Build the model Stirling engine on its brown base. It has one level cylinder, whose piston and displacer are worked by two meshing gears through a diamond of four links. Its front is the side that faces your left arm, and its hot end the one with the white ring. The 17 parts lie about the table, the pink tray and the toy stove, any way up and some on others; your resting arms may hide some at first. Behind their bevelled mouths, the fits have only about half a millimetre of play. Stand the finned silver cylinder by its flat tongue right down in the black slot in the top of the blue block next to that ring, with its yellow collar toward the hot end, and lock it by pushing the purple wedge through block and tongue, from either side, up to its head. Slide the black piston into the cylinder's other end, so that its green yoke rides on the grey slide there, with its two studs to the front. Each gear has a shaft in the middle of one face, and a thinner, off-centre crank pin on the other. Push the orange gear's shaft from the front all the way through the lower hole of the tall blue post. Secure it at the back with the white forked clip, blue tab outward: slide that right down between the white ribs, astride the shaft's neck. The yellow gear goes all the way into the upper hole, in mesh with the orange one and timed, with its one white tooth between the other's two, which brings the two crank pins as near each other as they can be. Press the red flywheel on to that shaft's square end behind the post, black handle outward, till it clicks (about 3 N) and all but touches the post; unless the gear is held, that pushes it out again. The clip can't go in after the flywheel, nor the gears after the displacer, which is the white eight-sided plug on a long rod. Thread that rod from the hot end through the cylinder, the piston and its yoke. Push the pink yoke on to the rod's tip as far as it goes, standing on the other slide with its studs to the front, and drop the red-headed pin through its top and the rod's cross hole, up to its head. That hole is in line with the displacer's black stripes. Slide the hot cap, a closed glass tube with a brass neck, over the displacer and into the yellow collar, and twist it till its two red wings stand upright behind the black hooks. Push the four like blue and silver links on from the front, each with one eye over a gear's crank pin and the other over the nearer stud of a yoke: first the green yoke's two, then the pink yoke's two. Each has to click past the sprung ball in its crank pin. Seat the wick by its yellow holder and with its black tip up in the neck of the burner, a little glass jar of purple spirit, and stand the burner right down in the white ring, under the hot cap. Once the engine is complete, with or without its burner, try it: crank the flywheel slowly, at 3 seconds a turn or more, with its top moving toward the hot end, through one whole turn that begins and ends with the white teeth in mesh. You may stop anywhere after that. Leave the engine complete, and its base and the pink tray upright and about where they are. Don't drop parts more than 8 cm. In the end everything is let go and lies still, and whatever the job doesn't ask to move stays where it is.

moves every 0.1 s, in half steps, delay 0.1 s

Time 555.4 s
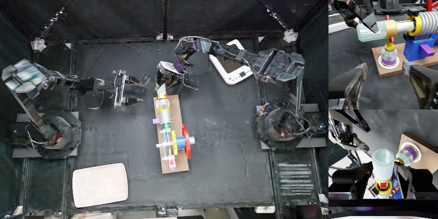C576 R498737326446559440569572509035 L482741325598519491491497400054

R501496486
R501496488
R501494488
R501498486
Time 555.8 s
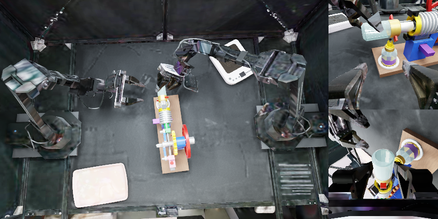C576 R499736324446559440569572509035 L482741325598519491491497400054

R501496488
R499498488
R501496488
R501498488
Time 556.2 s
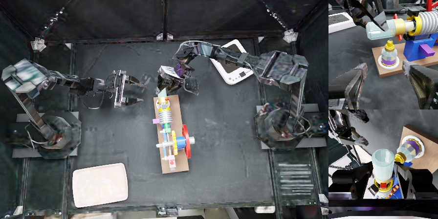C576 R499736322446559440569572509035 L482741325598519491491497400054

R501498486
R501500486
R501498488
R501498488
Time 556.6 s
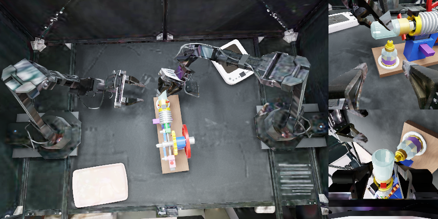C576 R499736319446559440569572509035 L482741325598519491491497400054

R501498486
R501498488
R501498492
R500498494
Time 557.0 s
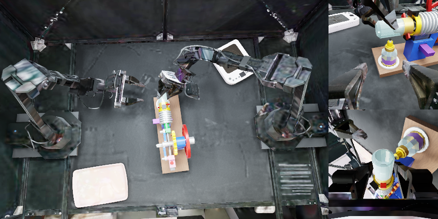C576 R500736317446559440569572509035 L482741325598519491491497400054

R501498492
R501500490
R501500486
R501500488
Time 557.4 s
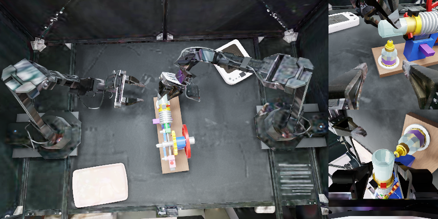C576 R500736315446559440569572509035 L482741325598519491491497400054

R500500494
R498498496
R498500496
hold
